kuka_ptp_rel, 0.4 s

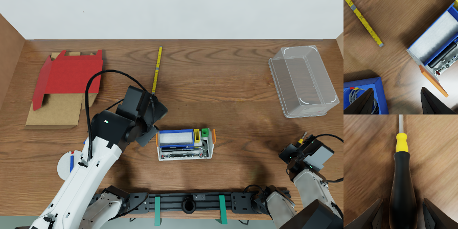R joints -40 65 14 -5 2 2, 181 -414 19, 41 -39 -82, -69 -72 -1, 41. L joints -24 70 65 -65 0 21, 239 149 195, 32 -12 -94, -68 -72 -14, 49. Camera 32 53 820, 37 2 -93, 0 -100 -2

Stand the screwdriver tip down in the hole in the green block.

R: PTP_REL {A1 -0.43, A2 -0.30, A3 0.00, A4 -0.30, A5 -0.24, A6 -0.36}
L: PTP_REL {A1 -0.27, A2 14.96, A3 3.73, A4 4.58, A5 24.14, A6 -8.84}
L: GRIP(63.5)
